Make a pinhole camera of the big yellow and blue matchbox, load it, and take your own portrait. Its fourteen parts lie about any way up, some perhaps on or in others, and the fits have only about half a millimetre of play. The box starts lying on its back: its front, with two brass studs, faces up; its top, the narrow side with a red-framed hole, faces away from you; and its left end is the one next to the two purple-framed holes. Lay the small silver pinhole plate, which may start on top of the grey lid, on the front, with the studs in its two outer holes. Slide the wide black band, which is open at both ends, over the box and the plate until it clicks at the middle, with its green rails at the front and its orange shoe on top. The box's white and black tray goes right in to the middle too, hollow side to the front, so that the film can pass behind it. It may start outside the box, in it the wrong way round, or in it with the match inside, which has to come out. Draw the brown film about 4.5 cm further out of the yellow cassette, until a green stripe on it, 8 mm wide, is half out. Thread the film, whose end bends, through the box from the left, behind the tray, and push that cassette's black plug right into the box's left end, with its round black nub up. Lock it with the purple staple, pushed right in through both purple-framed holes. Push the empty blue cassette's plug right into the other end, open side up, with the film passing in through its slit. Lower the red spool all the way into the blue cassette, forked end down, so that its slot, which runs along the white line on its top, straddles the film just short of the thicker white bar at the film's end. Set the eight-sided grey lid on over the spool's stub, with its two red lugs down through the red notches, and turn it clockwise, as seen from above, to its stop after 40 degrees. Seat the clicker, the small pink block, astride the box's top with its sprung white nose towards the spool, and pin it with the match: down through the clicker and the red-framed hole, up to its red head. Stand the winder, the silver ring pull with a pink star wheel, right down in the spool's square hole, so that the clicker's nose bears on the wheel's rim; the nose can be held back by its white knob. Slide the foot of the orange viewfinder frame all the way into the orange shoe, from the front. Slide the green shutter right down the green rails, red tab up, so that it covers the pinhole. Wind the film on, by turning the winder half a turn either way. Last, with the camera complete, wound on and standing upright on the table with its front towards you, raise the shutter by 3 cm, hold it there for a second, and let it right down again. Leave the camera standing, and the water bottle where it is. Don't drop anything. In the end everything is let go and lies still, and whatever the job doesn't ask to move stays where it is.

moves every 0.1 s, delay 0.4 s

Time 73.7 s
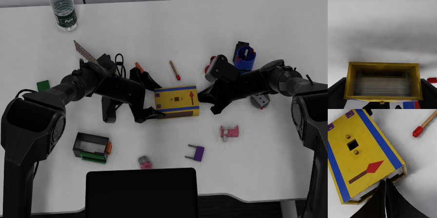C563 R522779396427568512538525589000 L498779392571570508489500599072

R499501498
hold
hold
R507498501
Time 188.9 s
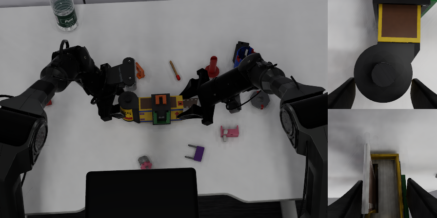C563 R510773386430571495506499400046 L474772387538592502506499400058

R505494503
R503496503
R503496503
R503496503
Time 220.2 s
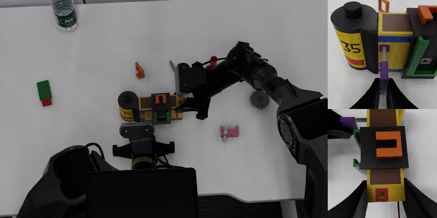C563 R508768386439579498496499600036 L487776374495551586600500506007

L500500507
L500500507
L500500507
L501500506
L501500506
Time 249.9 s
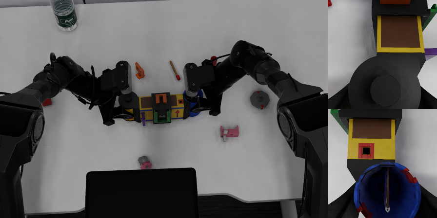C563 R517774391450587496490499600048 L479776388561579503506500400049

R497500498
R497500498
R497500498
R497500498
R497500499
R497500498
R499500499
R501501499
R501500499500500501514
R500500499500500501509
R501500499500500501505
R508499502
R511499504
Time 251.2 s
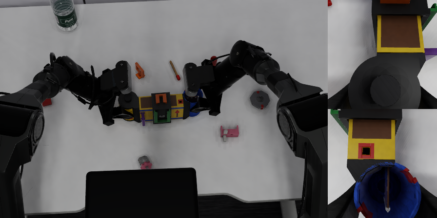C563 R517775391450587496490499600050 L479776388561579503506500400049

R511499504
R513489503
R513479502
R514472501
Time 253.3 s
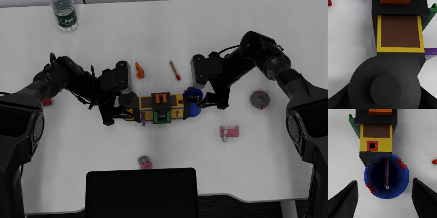C563 R520765390449586496490499600058 L479776388561579503506500400049

L498498500
L498498500
L493490499
L488481499
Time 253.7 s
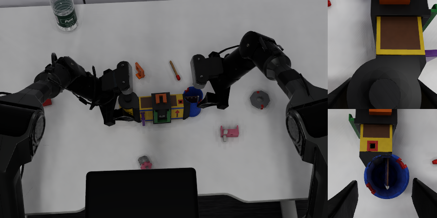C563 R520765390449586496490499600058 L480776388561579504506500400059

L484473498
L482469498
L487477498
L493486498
L497493498
L498495498
L498495498
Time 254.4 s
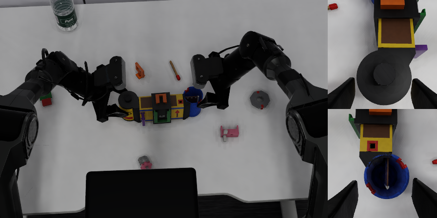C563 R520765390449586496490499600058 L475769388561579504506500400059

L498495498
L498495499
L499497499
hold
hold
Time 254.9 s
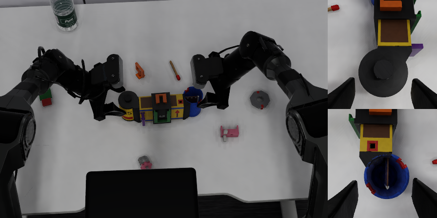C563 R520765390449586496490499600058 L475768388561579503505500400059

hold
hold
R507497496500505499500 L505486502500498500500
R514494491500511499500 L510472504501495499500
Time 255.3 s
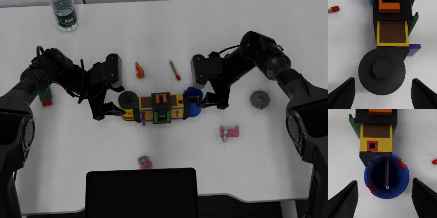C563 R520765390449586496490499600058 L475767387561579503505500400059

R518494488500514499500 L513464506501494499500
R521495488500517499500 L522464507501491498492
R523495488500519499500 L529467508501488497492
R521496490500517500500 L528474508501489497500
R522495490500518500500 L531479513502486497495
R524494488500519499500 L534481518503483497495
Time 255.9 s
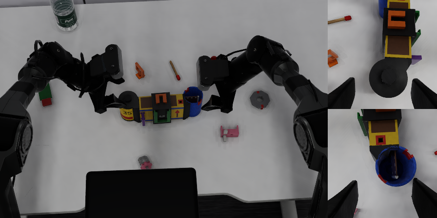C563 R525762386450586501502500600058 L477757390561579509513501401055

R520495490500516499500 L530485516503485497500
R522495489500518499504 L532489517504483497495
R525494487500520499500 L536493519504481496495
R520496490500516499500 L529495516503485497500
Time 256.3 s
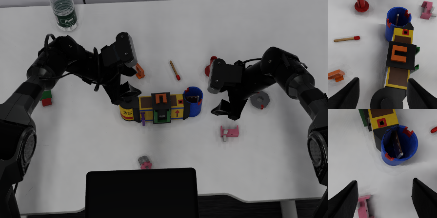C563 R532759382451587510521500598058 L487750393562577517527500404048

R521495489500517499500 L531497517503484496495
R524494488500519499500 L534501519503482496500
R520496490500516499500 L529504516502485497500
R522496490500517499500 L532504517503485497500
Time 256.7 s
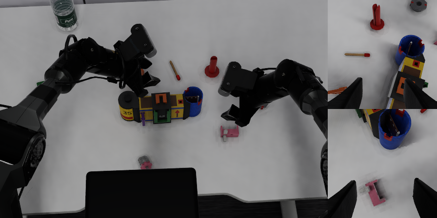C563 R539755378455587519540501592061 L497746397560574530543501410043

R524494488500519499500 L535503519503483497500
R520496490500516500500 L529503516503485497500
R521495490500516500505 L531508516503485496494
R523495488500517499505 L534513517503484496494
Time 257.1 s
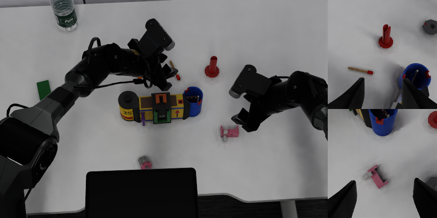C563 R545753374459587526555500584061 L506746402556572540557501418039

R520496489500515499500 L531511515503486495500
R521496488499516499500 L531517514503487496500
R522495486499517499500 L532522514504487495500
R520496486498516500500 L530521513504488495500
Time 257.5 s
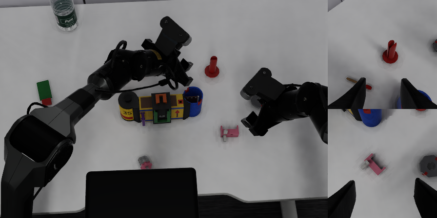C563 R551750371464587533568501574064 L514748406551571549569501428035

R520497486498515499500 L527527509503491496500
R518498487498513499500 L523528506503494496500
R516499488498512500500 L520527505502496496500
R514500489498510500500 L519524503502498497500
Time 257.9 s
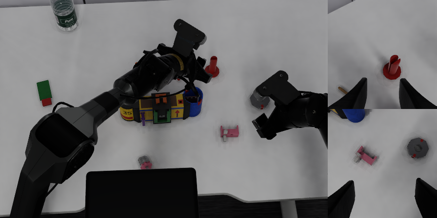C563 R557746367471587540580499560065 L521754411542569559581501441033

R510501492498507500500 L517516501502499497500
R510501492498507499505 L514508499502501497500
R510501492499508499505 L512502498502502498500
R511501492499508499500 L511500497502503498500
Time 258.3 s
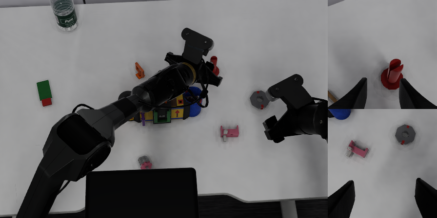C563 R563744364478587543589500546065 L526765414537567564587500450033

R510501493499507499500 L511501496501503498500
R509501493498506500500 L511502496501504499500
R509501494498506500500 L510502496501504499500
R508501494498506500500 L509502496501503499500
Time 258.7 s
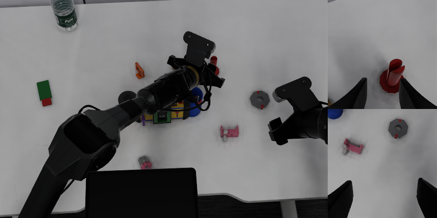C563 R566743362481588544592499540069 L527766415536566566588500452033

R507501495499505499500 L506501497
R505502497 L503501499
R503503499
R502504499
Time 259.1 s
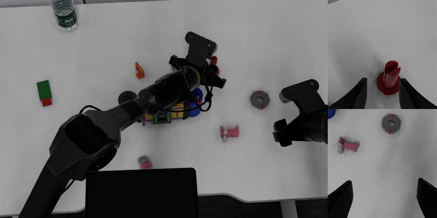C563 R569742360485588545595500533069 L529766414538565566587500450033

R501504499
R501504499
R501503500
hold
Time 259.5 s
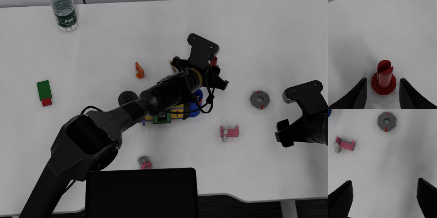C563 R570741360486588545595499530069 L530767414539565565586500449033

hold
hold
L503506504
L505511508
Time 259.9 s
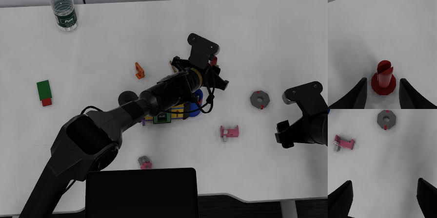C563 R570742359487588545595499530069 L530767414539565565586500449033

L505512507
L503512507
L503510507
L503509506
L502508505498499500500
L501508505
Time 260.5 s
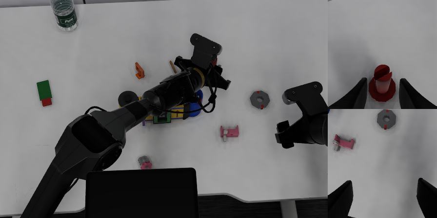C563 R570742359487588545595499530069 L532769416539565566586500449033

L500508506
L499509506
L497508505
L496506503
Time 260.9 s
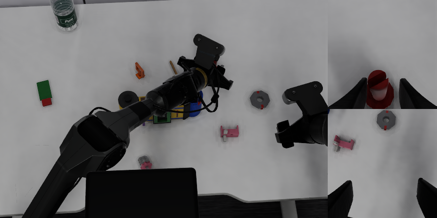C563 R570742359487588545595499530069 L534772417540564565585500448033

L495504502
L495503501
L495502501
L495503501
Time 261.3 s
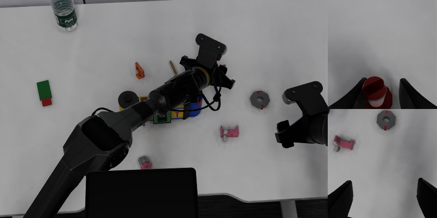C563 R570742359487588545595499530069 L535774419540565565585499448033

L496502501
L497501501
hold
hold
hold
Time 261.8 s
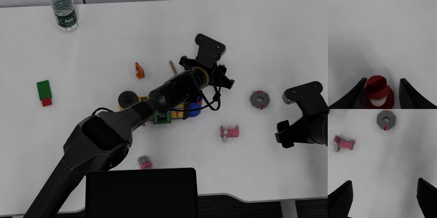C563 R570742359487588545595499530069 L534774419539565565586499449033

L500499500501500500475
L500499500501500499475
L500500500500500499488
L501500499500500500492
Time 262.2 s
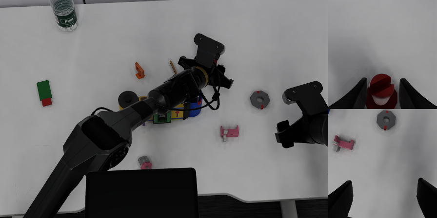C563 R570742359487588545595499530069 L534775419539566565586500449033

L501500499500500500492
L501500499500500500492
L500492499
L500485500
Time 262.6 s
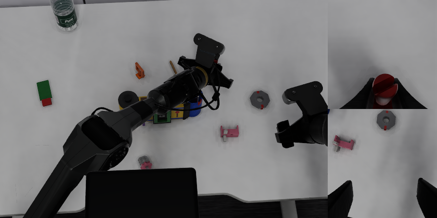C563 R570742359487588545595499530069 L534775419538566565586500449017

L500479500
L500472500
L501475501
L501481501
L501488501
L500492500
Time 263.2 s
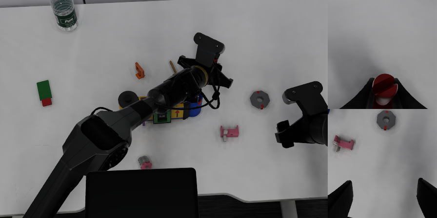C563 R570742359487588545595499530069 L533772419538567564586500449017

L500492500
L501492500
L500493501
L500495501
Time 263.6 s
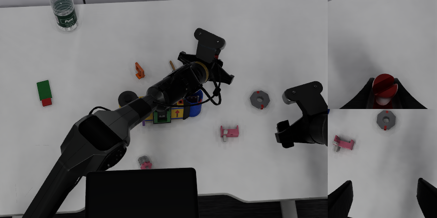C563 R570742359487588545595499530069 L533770419538566564586500449017

L501496500
L501498500
hold
hold
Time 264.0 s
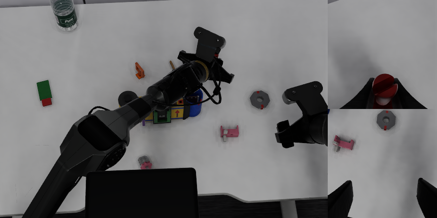C563 R570742359487588545595499530069 L533768419538566565586500450017

hold
R491498507497504506500 L494496499496497494490
R483496514494508512500 L489492498492494489490
R475494519491511517495 L485489497489491485490
R470493519490512519495 L483488499488490483490
R469493518489512520493 L483489498487490482490
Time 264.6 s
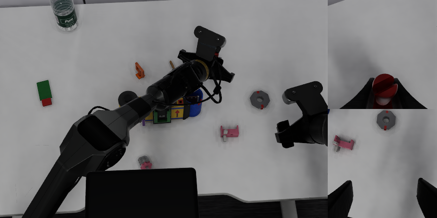C563 R570742360487588545596500529069 L533767419538566565587499450017

R469492518489512520500 L484489498487490482490
R469492518489512520495 L485489497487490483490
R468492518489512520500 L485489498488490483490
R468492517489512520495 L484489498488490483490
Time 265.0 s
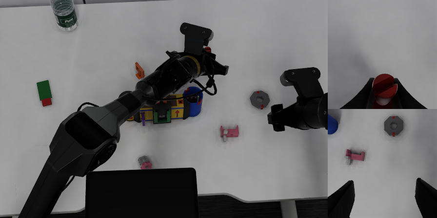C563 R563741367478590538597518515063 L528762418543567561590477462017

R467492517488512520500 L483489498488489483490
R467491517488511520494 L483489498488489483490
R467491517489511520500 L483489499488489483490
R467490517489511520495 L483489499488489484490
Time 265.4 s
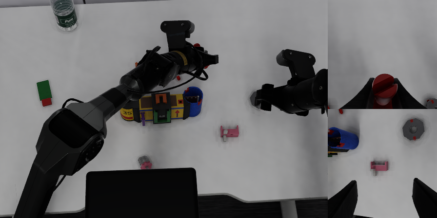C563 R556740373467588533593535499058 L523758417548567557587458476017

R467490517489511520500 L482489499488489484490
R467489518489511520495 L481490498487489484490
R467489517489511520500 L481491497486490484490
R467489517489510520494 L482493496486490484490
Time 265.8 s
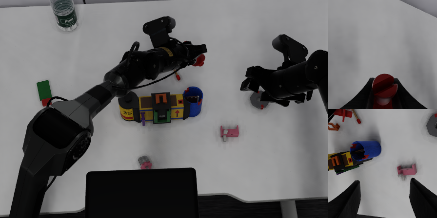C563 R546738381453584528581554478051 L518753416555564554578437495017

R467488517489510520500 L483493495486490484490
R468488517489510520495 L483493495486490484490
R468488517489511520500 L483493495486491485490
R468487518490511521495 L483492495486491485490
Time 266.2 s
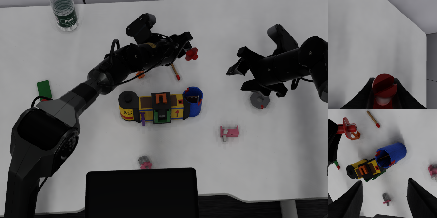C563 R537737388441577526565564459045 L512747416560559554563424514017

R468487519490511521500 L483492495485491484490
R468486521491512520495 L483492495485490483490
R469486522491512520500 L483493495485490483490
R471486520491511519494 L485494494486491484490
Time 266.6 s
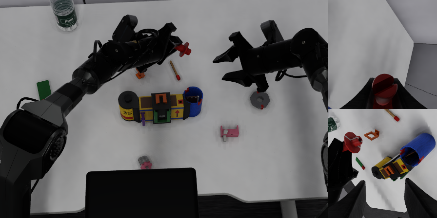C563 R529735394431567525546568443039 L506743415564555554546417531017

R474486518492510517500 L487495494487492486490
R477487514494508514500 L489497495489494489490
R484489509497505510500 L494500496492497493490
R486489507498503509500 L495502496493497494490
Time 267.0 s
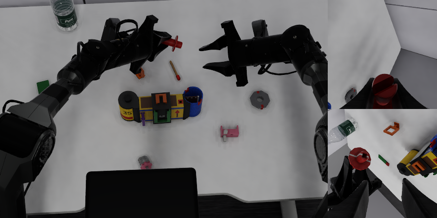C563 R520734401422556529523567430033 L500738415567550555525415546017

R487490506498503508500 L495502495493498494490
R487490506497503508500 L495502495493497494490
R486490505497503507500 L495502496494498495490
R487490505498503507500 L496502496494498495490
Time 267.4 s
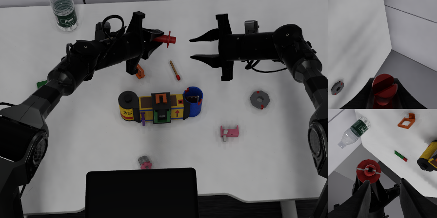C563 R515732404419550532510564424031 L497736414568547556513417554017

R487490505498503507500 L496502496494498495490
R488490504498502507500 L496503495494498495490
R490491502499501506500 L498504496495499497490
R492492501500500504500 L499505496496500498490
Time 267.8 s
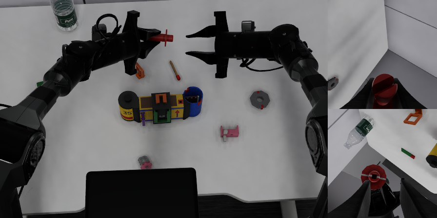C563 R513732407418547534503562421031 L496734414569545557506418558017

R493492499501499503500 L500505496
R494492499 L500506496
R494492499 L500506496
R494492498 L500506497
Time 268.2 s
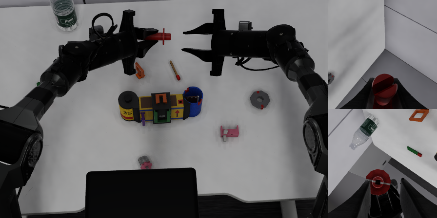C563 R511731408418544536498560420031 L495734414569544557501420560017

R495494498 L500505497
R496496498 L500504498
R498497499 L500503499
R499498499
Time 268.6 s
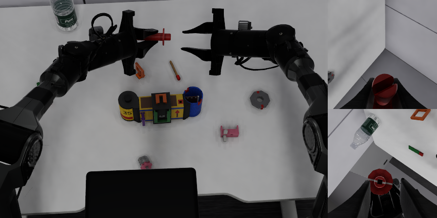C563 R511731408417543536497560420031 L495734413570544556501421561017

R499498499
R500499498
hold
R493503501
